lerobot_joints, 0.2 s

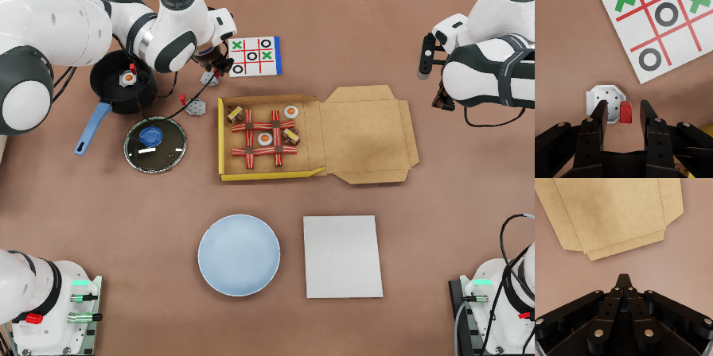R joints 2 -10 19 -147 4 138 -59, 412 -377 176, 2 -1 -100, 97 -24 2, 0. L joints -26 35 -7 -108 14 155 -20, 595 171 64, 21 -8 -97, -38 -92 0, 36. Camera -108 16 1032, 36 1 -93, 0 -100 -1
{"right_j1.pos": 1.6, "right_j2.pos": -10.4, "right_j3.pos": 18.6, "right_j4.pos": -147.2, "right_j5.pos": 4.1, "right_j6.pos": 137.6, "right_j7.pos": -59.1, "right_grip.pos": 0, "left_j1.pos": -25.6, "left_j2.pos": 35.2, "left_j3.pos": -6.7, "left_j4.pos": -107.7, "left_j5.pos": 13.8, "left_j6.pos": 154.9, "left_j7.pos": -20.0, "left_grip.pos": 42}

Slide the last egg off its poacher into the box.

{"right_j1.pos": 1.6, "right_j2.pos": -10.4, "right_j3.pos": 18.6, "right_j4.pos": -147.2, "right_j5.pos": 4.1, "right_j6.pos": 137.6, "right_j7.pos": -59.1, "right_grip.pos": 0, "left_j1.pos": -23.6, "left_j2.pos": 30.2, "left_j3.pos": -8.1, "left_j4.pos": -109.3, "left_j5.pos": 11.8, "left_j6.pos": 150.8, "left_j7.pos": -18.5, "left_grip.pos": 41}
